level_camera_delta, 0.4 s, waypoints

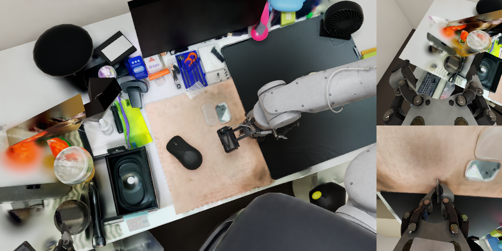R 179 1148 270, -16 98 -6, -37 0 93, 4. L -335 931 -43, -57 57 59, 73 2 68, 121. Camera 1162, 0 97 25, 100 0 0

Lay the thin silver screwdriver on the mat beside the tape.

R504475501500500500496
